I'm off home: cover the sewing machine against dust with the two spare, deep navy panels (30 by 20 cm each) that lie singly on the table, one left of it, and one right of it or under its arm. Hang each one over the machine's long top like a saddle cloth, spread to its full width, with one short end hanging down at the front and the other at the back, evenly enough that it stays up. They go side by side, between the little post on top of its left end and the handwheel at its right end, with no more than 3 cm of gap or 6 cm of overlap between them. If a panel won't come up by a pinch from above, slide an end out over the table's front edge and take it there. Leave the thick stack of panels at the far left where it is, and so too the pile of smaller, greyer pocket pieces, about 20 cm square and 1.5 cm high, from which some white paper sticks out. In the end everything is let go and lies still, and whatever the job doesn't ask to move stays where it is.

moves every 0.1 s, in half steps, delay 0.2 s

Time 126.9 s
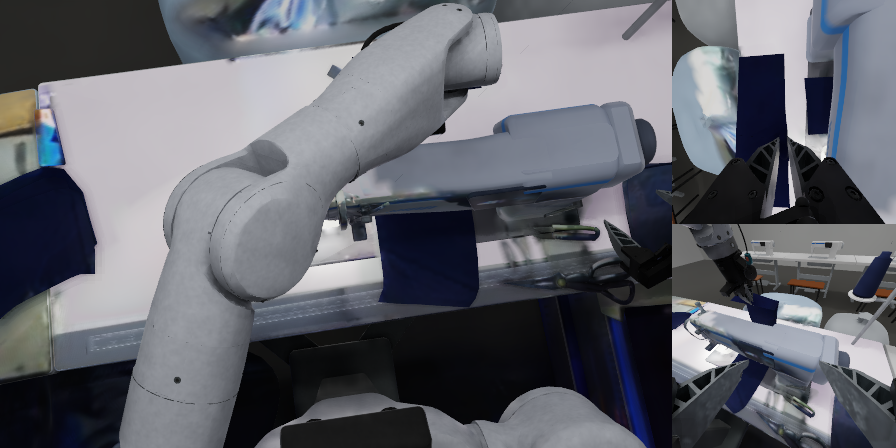C580 R599694291460559570587503548082e607663171 L532719338499597524514524404009e480629272

L511476427504502498492
L515474413e469442485
L515476407502502498492e482442480
L508480416508502503492
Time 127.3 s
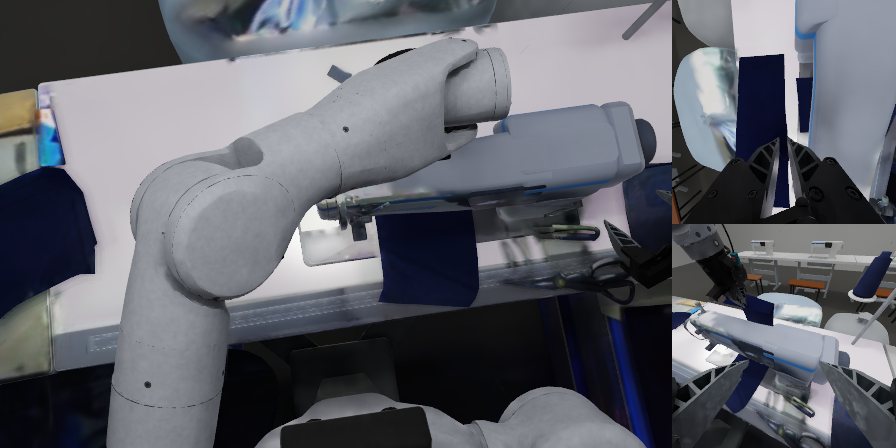C580 R599694291460559570587503548082e607663171 L534715325500597525515525404009e474623271

L511488413506502503492
L513496413506502501492e511454473
L512500417508504501492e528442459
L506506422512504505492
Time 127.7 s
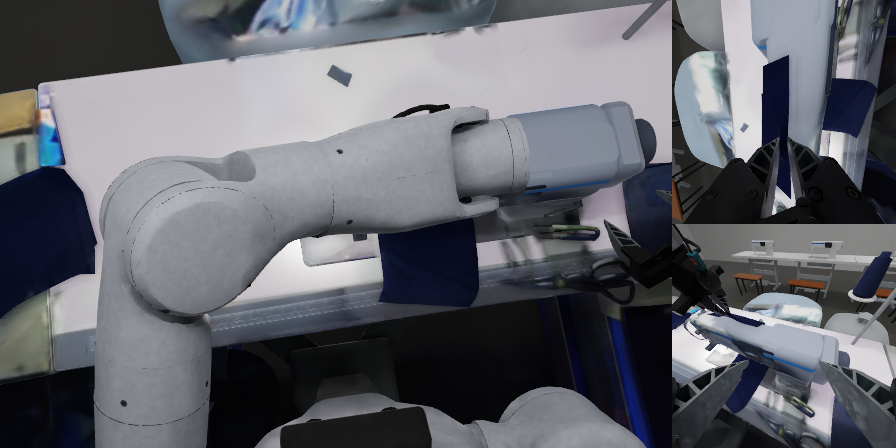C580 R599694291460559570587503548082e607663171 L537713307500595530516529406009e473614267

L508512420512502505492
L509516425510502503492
L509520431508504503492
L506526444506502503492
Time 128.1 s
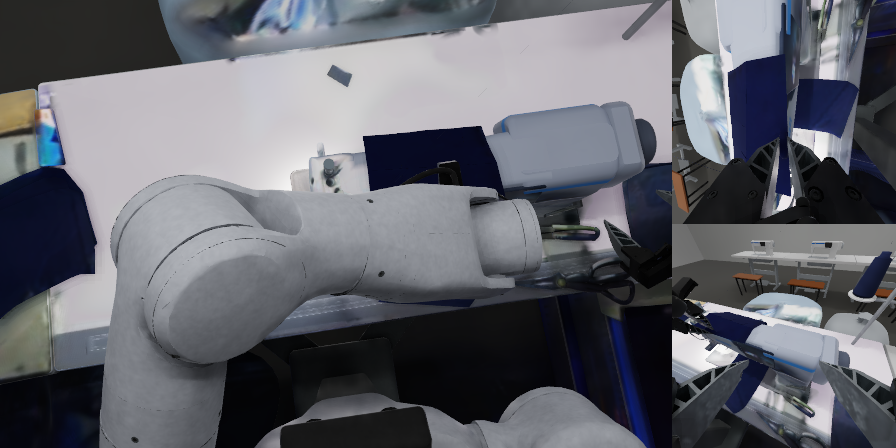C580 R599694291460559570587503548082e607663171 L539715291498593537515537408009e480607260

L507532452506502503492
L504540462506502501492
L503546468506502501492e523534514
L498546484e509548531
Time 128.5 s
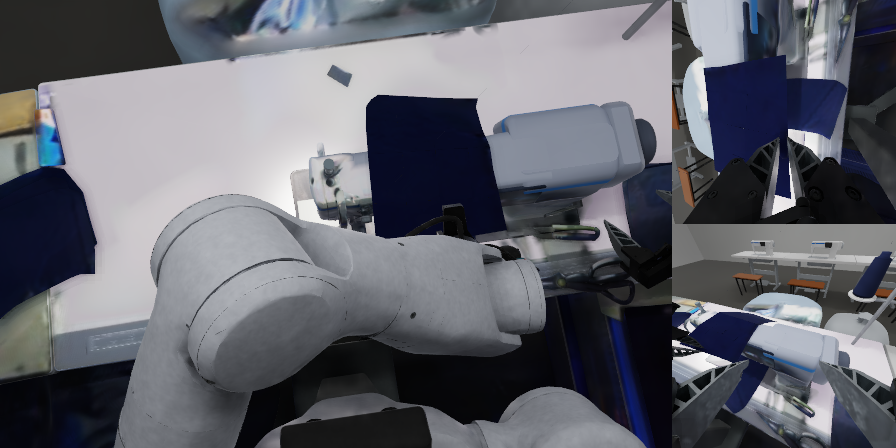C580 R599694291460559570587503548082e607663171 L541722282498591541514541410009e487608258

L499548490
L500538504
L499530508e487546533
L499520506e476548538
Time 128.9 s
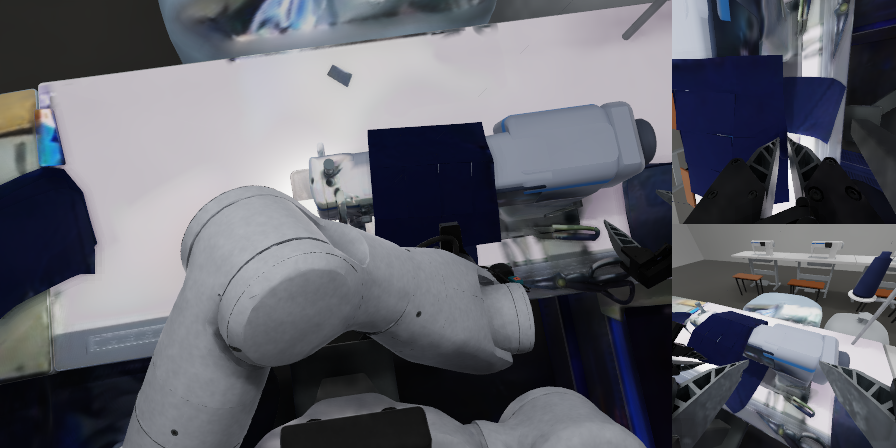C580 R599694291460559570587503548082e607663171 L540730281498590543513543411009e489615262

L500516498
L500506500
Le493508507
Le493508505
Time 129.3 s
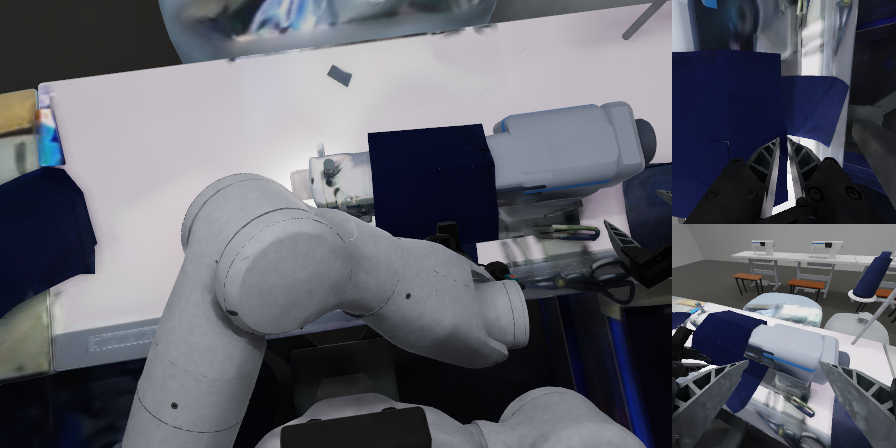C580 R599694291460559570587503548082e607663171 L540734281498590543513543410009e487621266

hold
hold
hold
hold
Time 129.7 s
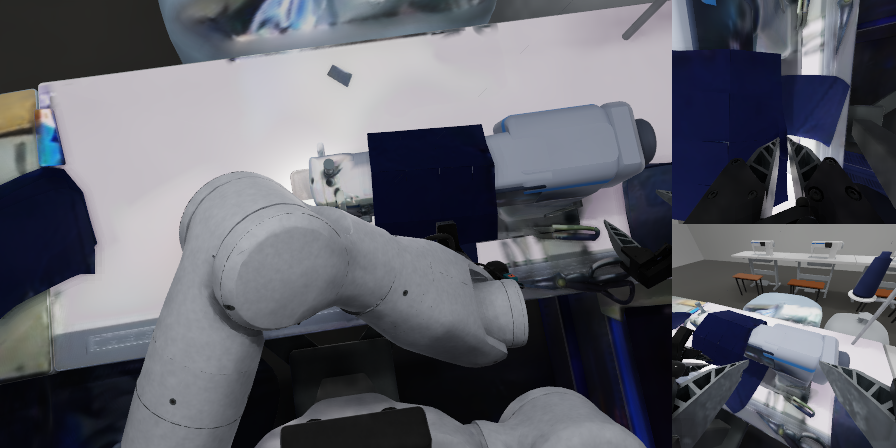C580 R599694291460559570587503548082e607663171 L540734281497590543513542410009e486621267

hold
hold
hold
hold
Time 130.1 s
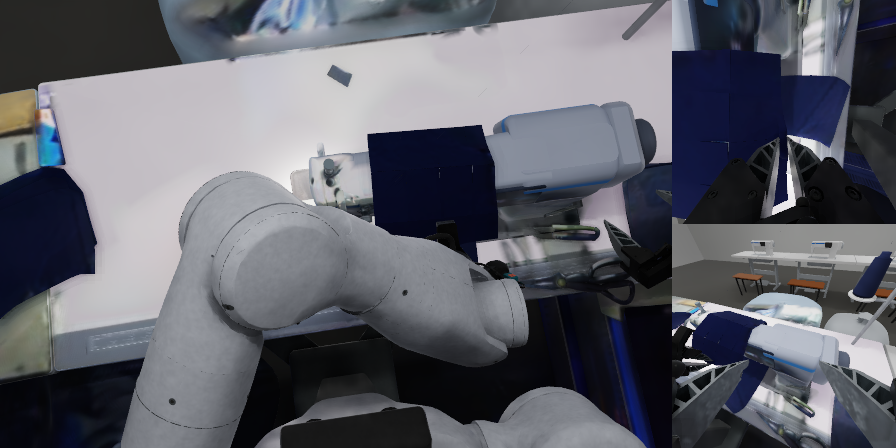C580 R599694291460559570587503548082e607663171 L540733282498590543513543411009e486621267

R492514495502496496464 L501500492498500500521
R483526490503492494464 L502500484496500500521
R462556476505484488478 L501500468492500499515
R449580467510476481500 L500500456488500499500e482522516
R440592460508474481500 L470510457488502495500e447526529
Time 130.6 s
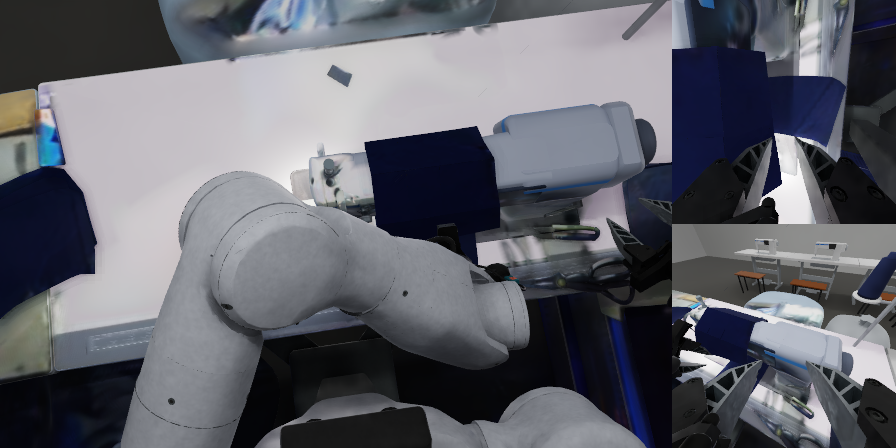C580 R595700289459559569584495555047e605663169 L540733278498592540514540409028e484622268

R438594460508474481500 L440522458487504489500
R436594459510472481500 L404530474489504485500
R436594459510472481500 L385532487492504483500
R436594459508472481500 L372534489491502485500
